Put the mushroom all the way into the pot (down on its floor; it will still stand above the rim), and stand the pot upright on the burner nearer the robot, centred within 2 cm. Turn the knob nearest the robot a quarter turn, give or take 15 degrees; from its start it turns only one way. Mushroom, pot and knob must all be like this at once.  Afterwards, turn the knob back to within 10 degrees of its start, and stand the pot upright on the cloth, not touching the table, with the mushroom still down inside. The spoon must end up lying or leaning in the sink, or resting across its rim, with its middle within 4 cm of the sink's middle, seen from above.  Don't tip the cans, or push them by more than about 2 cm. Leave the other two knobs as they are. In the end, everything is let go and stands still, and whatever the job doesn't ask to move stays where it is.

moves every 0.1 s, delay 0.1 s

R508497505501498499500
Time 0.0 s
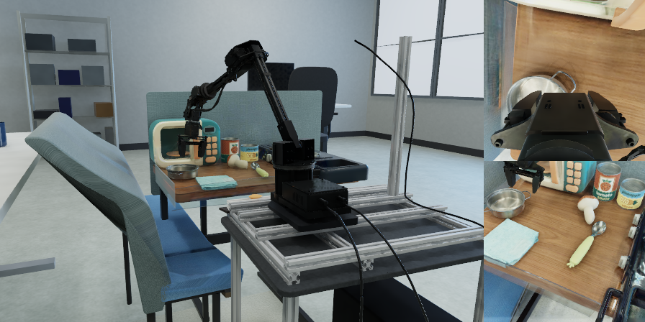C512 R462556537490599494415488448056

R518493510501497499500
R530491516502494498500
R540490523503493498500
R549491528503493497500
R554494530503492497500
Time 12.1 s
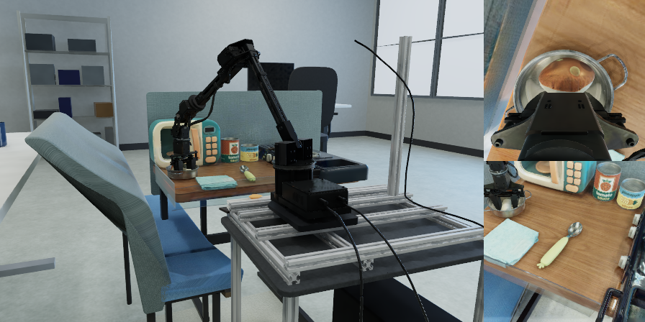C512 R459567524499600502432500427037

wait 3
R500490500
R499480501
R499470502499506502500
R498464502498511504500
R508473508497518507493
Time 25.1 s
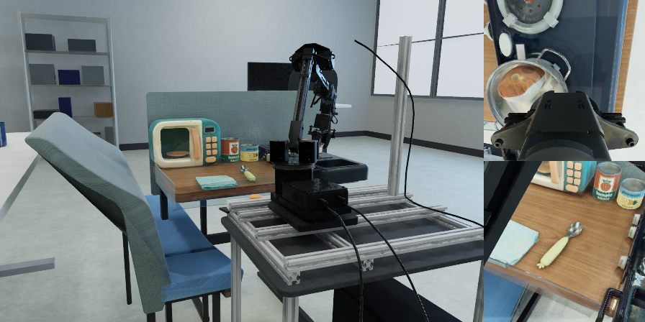C512 R564550555483598493408482464027

R503465502503516493500
R499470500505527491500
R487479494505528490506
R479487490505528490506
R471490489504527490506
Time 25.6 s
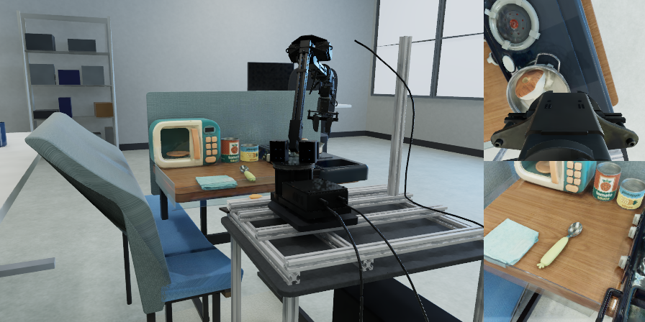C512 R563539554494600502400494503031

R470492489504526490500
R471493489505526491505
R471493489505526491500
R472493489504526490505
R471494489505526490500
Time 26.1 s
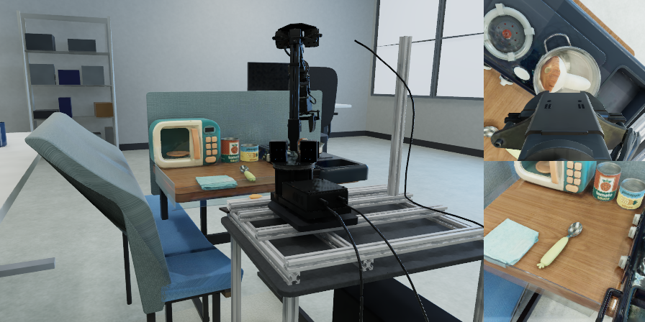C512 R548538548513599504417509555039

R471495489505526491500
R471494489505526491500
R474500490501523490505
R478506491498520490505
R487521495487510489500
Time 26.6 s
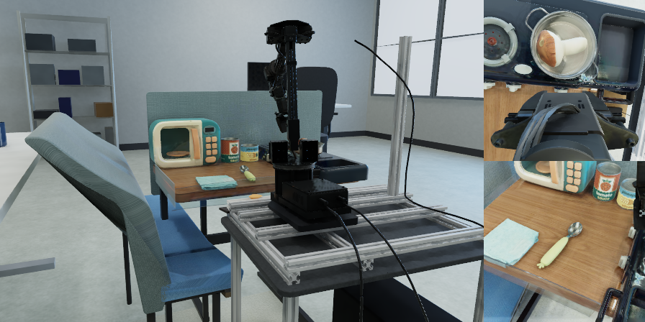C512 R535538543530595499457515589044

R494534499477501489500
R499540504476499489500
R500539504477500489500
R500534504479500491500
R500530504482500492500
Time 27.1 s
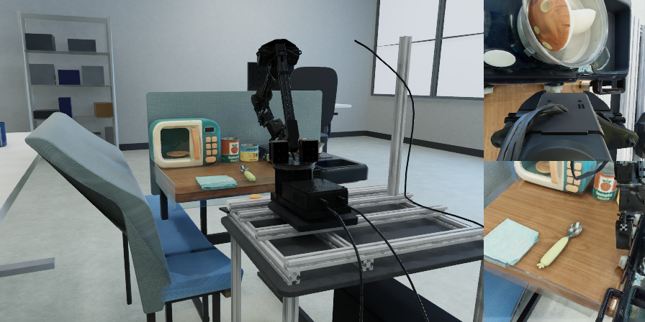C512 R533556542546580462468555577045

R501516503491499495500
R500504502498499498500
R500496503
R500495503
R500494503
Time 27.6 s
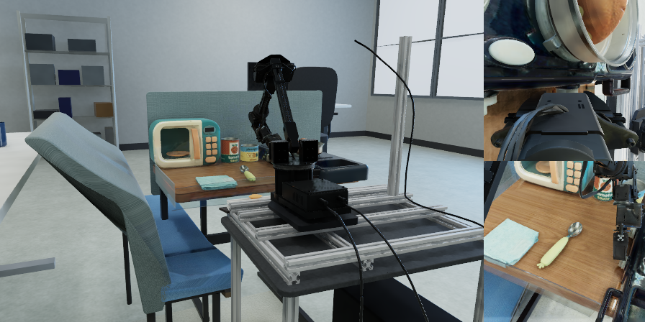C512 R533563542550572451472567569045

R500494503
R500494502
R500495502
R500495503
R500495503
R501495503
R500494503
R500494503
R500497501
R500496501
R500496501
R500496501
R500496502
R500496501
R500496502
R500496501
R500496502
R500496501
R500496501
R500496501
R502500499
R504503497
R504501499
R504502499
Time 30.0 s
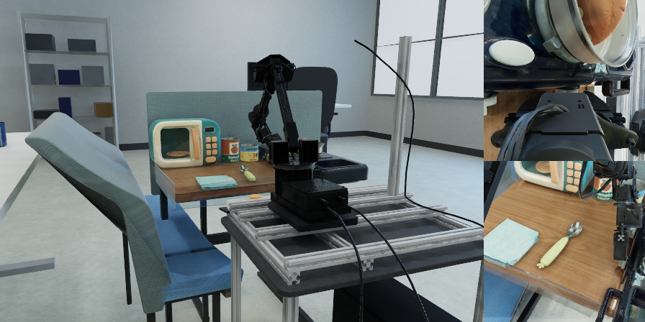C512 R533564542550571451472567569045

R505502499
R505502498
R506503498
R506503498501501500500
R507505497
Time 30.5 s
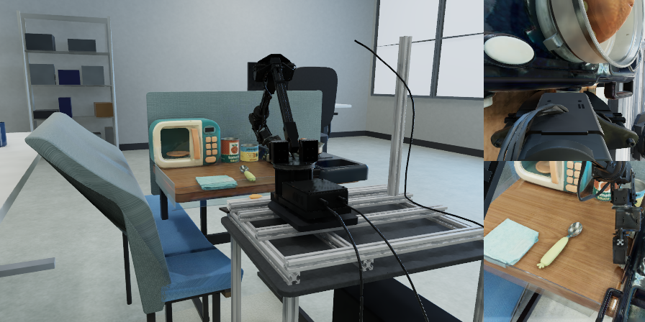C512 R534565541551572452471566569045

R505503498501501500494
R504502499501500500494
R504501499501500500488
R503500500501501500488
R502500500501501500488
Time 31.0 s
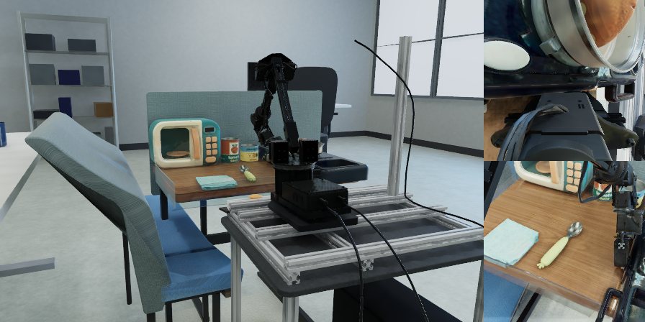C512 R535566540550572453471566569033

R502499500501500500488
R501500501501500500488
R501500501501500500489
R501500501501500500494
R501501501501500500494
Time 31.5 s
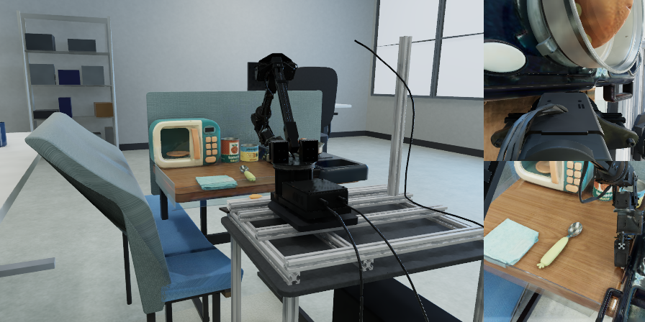C512 R536565540550572452472566569026

R501500502502500500494
R501500502502500500504
R501500502
R501500502
R501500502
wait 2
R500500503508500503500
R499499504515500506500
R499499503519500507500
R500498502519500507500
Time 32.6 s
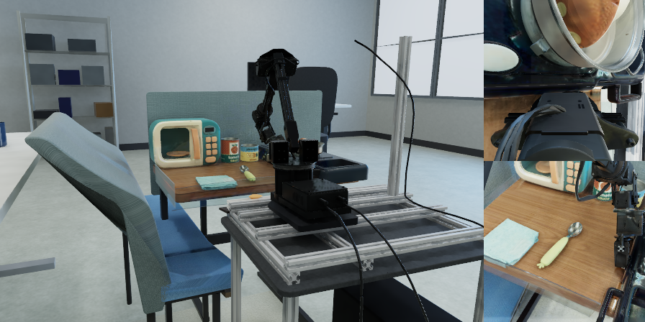C512 R536566541547580462468555577026

R500498501518500508500
R500499501518500508500
R500499501518500508500
R500498501518500508500
R500498500518500508500
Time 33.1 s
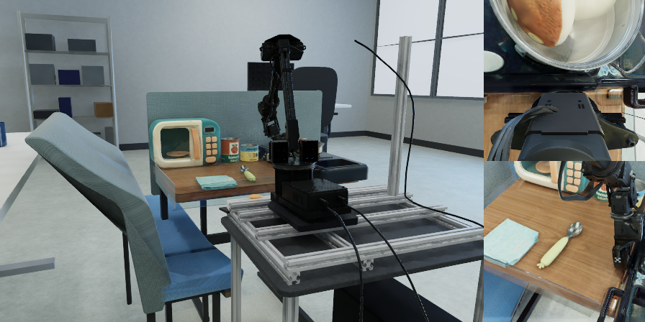C512 R535566542536593492463522590026

R500498500517500508500
R499499499517500507500
R500499500517500507500
R500498500517500507500
R500498500517500507500
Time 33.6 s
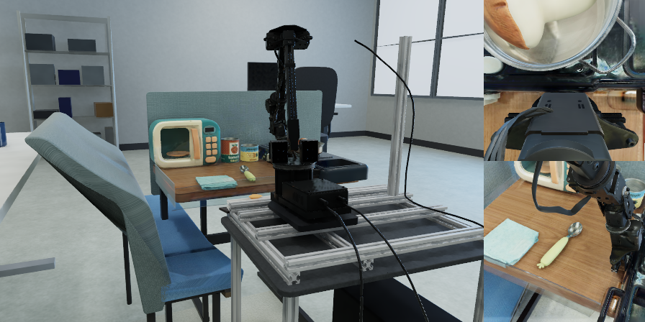C512 R535566542523595523462487592026

R500499499517500507500
R500500498517500507500
R501499499517500507500
R501499499517500507500
R501499499517500507500
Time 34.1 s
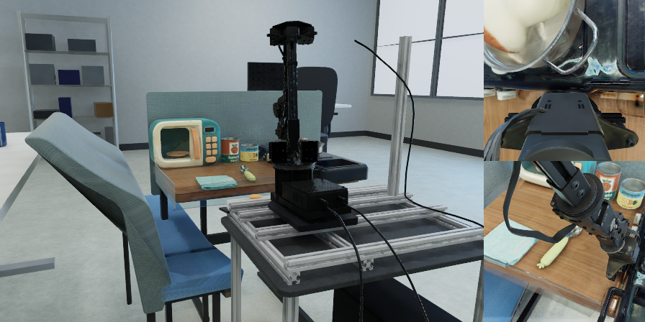C512 R535566543509584553467453581026

R502499498517501506500
R501500498517501506500
R501500498517500507500
R502502497508500504500
R502502497
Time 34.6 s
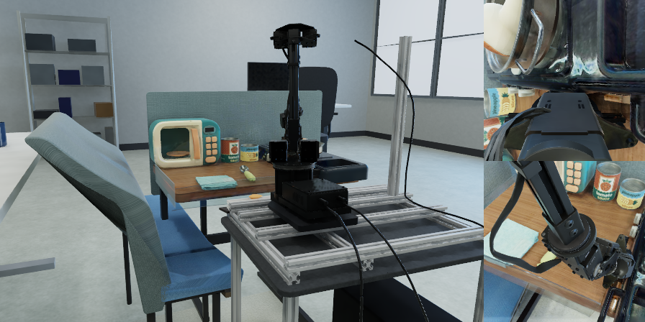C512 R535565543499564577475426562026

R500501498
R500501498
R501501498
R500502498
R500502497
R500501498
hold
R500501498
R500501497
R500501498
R500502498
R500502498
R500501498
R500501497
R500502497
R500502498
R500501498
R500501498
R500502497
R500501498
R500501498
R500501498
R500502498
R500502497491500496500
R500502497483500493500
R500502498480500492500
R499500499481499492500
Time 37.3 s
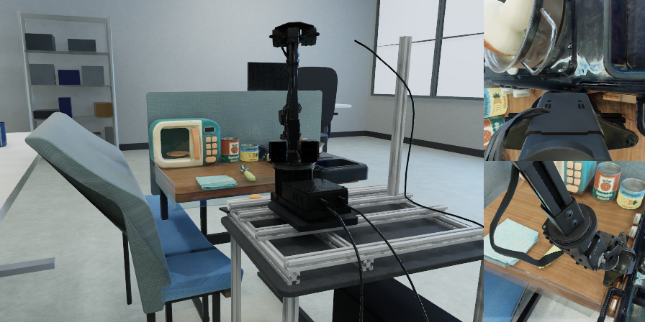C512 R535565543503573568471435571026

R499500499481499492500
R499500499481499492500
R499500499481500492500
R499501499480500492500
R499501499480500492500
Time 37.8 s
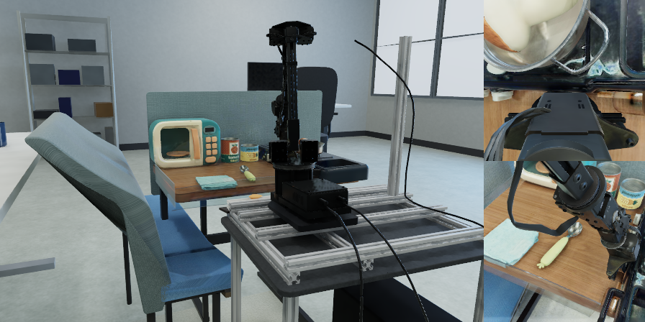C512 R535566542515591540464467588026

R499501498480499492500
R499502498480500493500
R499502499480500493500
R499501499481500493500
R499501499481500492500
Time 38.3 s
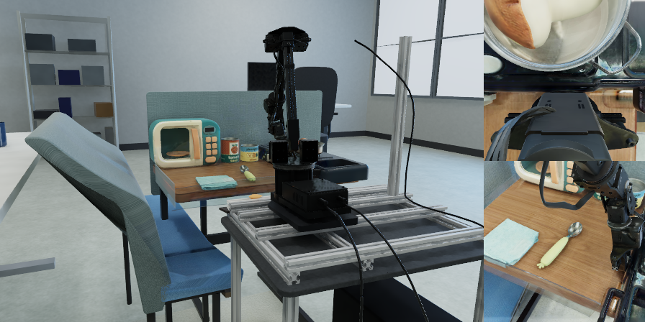C512 R535566541528596507462504592026

R498501499480500492500
R498501499480500493500
R499501500481500493500
R499501500481500493500
R498501499480500492500
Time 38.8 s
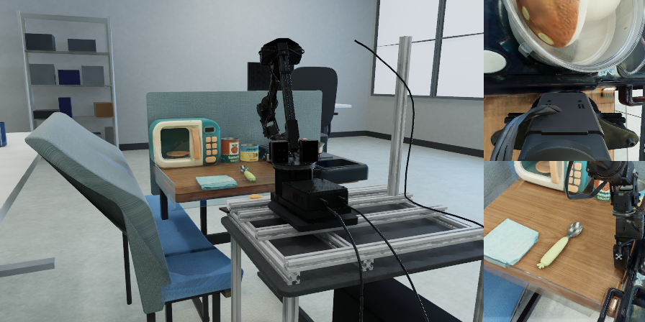C512 R536566541541588475466540585026

R498501500480500492500
R498501500481500493500
R498500500481500493500
R498500500489500496500
R498501501496499499500
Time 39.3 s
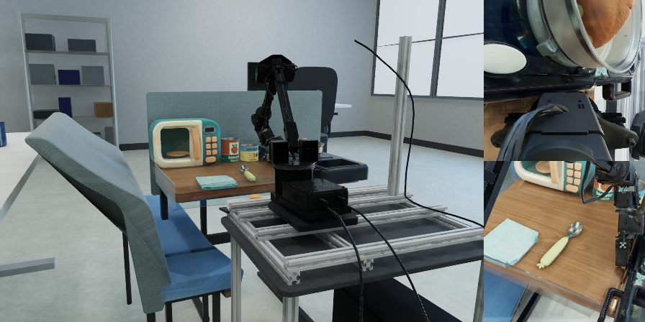C512 R536565541550570449474568568027

hold
hold
hold
hold
hold
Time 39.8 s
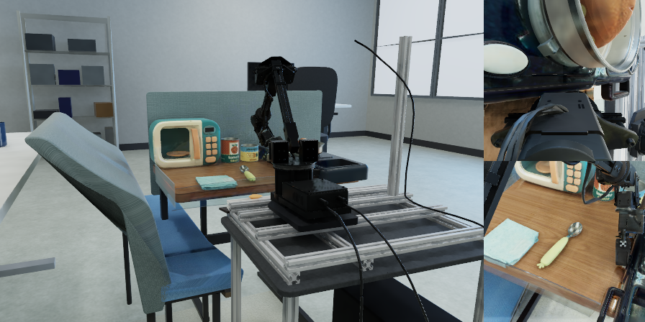C512 R536565541551569448474569567026

hold
hold
R499500499500500500516
R499500499500500500516
R500500500500500500510
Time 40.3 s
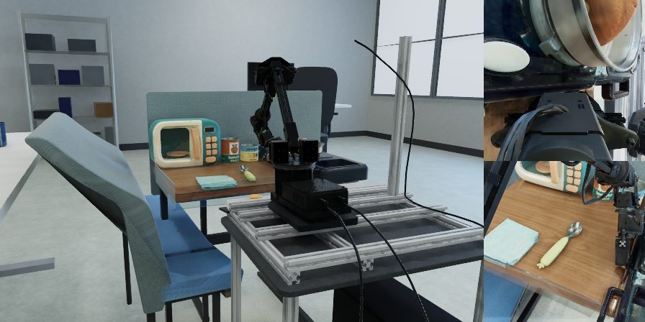C512 R535565541552568448475570566035

hold
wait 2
R495494505
R491489510
R492482510505500502500
R494477507508500503500
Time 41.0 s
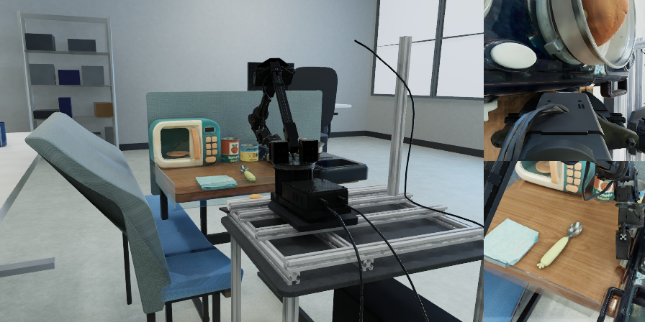C512 R534564543553568449475570567041

R497466501516501507500
R499455498524501510500
R501450497527501511500
R502450496527501511500
R508457497524498512500
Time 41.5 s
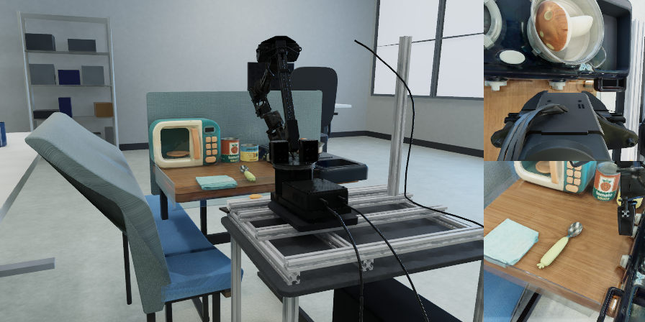C512 R531546545542588477464540584041

R513464499521495512500
R519479502510485510500
R522491503501476509500
R524499505498474509495
R527502506497475508495
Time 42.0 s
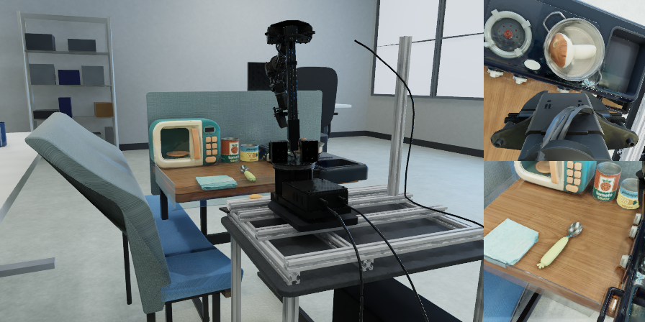C512 R537534546524597504434513574040

R527503507498475508495
R528503508498475508500
R528502508498475508500
R528503508497475509500
R528504506496475508500
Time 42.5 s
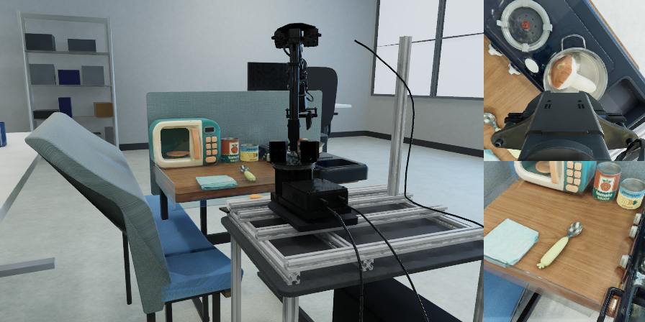C512 R549536550507600507404505528035

R527504505496475508500
R526503506497474509495
R526504506497474509495
R525504506496477508495
R524504505496479507500
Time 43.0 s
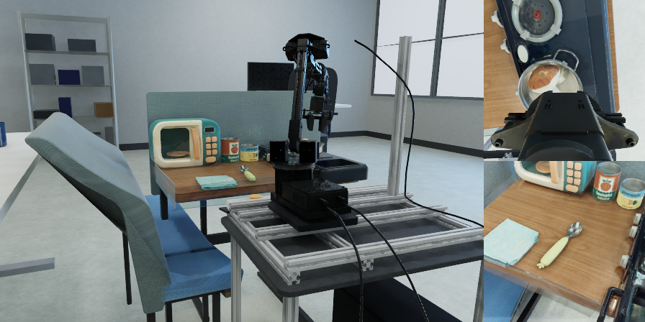C512 R561538555491600499403491477030

R514502503499489504500
R505501499
R502498498
R501497498
R501498498
R501497498
R501497498
R501497499
R501497498
R501497499
R501497498
R501498498
R501497498
R501497498
R501497498
R501498498
R501497499
R501497498
R501497498
R501497498
R501497498
R501497498
R501498499
R501497498
R501497498
R500509497
R498521497
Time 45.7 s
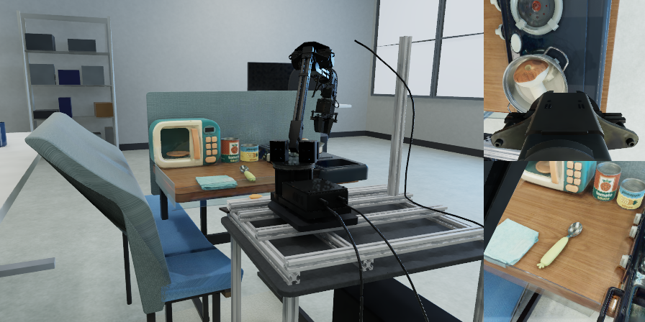C512 R566540556488599495408487463028

R497524496
R496522496
R497521496
R497521497
R497512497499500502472
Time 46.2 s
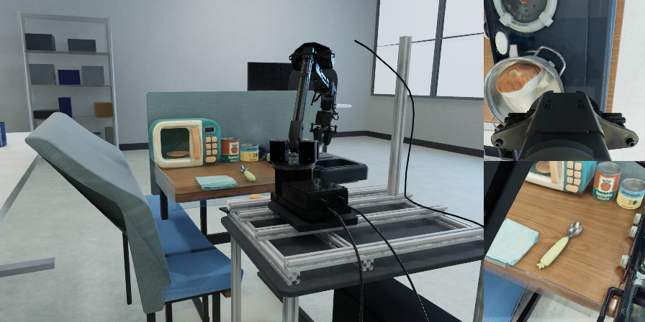C512 R566550555488599496407487464028

R498504498499500502472
R499500499500499501486
R500500498500500501493
R500499498500500500493
R500499499500500500493
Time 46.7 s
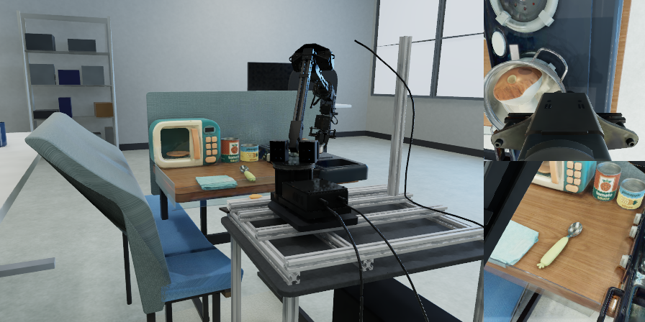C512 R565553555487599495408486464008

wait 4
R500489500
R501479502
R497471499
R494468497
R476478485
R458490476
R446497469
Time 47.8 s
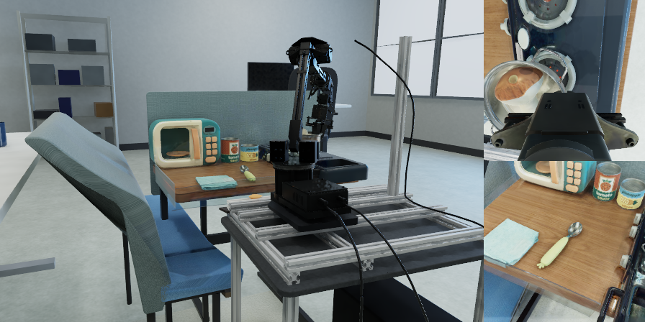C512 R559544551486599494408485464008

R442498468
R443498467
R444499468
R443501468
R443504467
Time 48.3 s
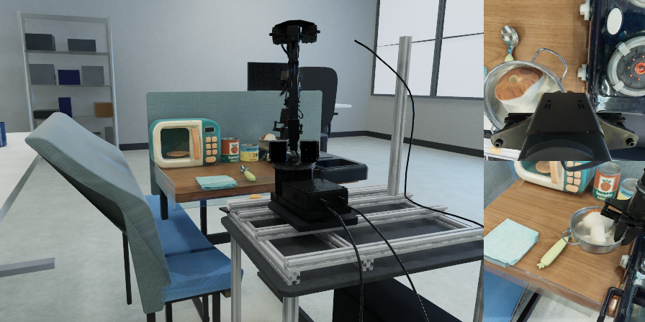C512 R532546534487599494408485464008

R444507467
R444510468
R444512468
R443513467
R454522472
